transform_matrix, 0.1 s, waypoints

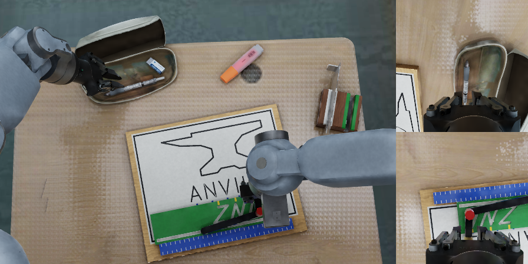R 334 -88 50, 0 0 -100, -4 100 0, 29. L 609 205 58, 14 -49 -86, 96 28 0, 19. Camera 110 50 1324, 28 -1 -96, -4 -100 0
right matrix: -0.999 -0.044 0.002 0.334 -0.044 0.999 0.002 -0.088 -0.002 0.002 -1.000 0.050; gripper: 0.029
left matrix: -0.240 0.961 0.138 0.609 0.825 0.277 -0.493 0.205 -0.512 -0.004 -0.859 0.058; gripper: 0.019

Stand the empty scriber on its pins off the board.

right matrix: -0.998 -0.060 -0.003 0.334 -0.060 0.998 -0.001 -0.088 0.003 -0.001 -1.000 0.040; gripper: 0.030
left matrix: -0.234 0.963 0.134 0.610 0.830 0.270 -0.488 0.205 -0.506 -0.003 -0.863 0.058
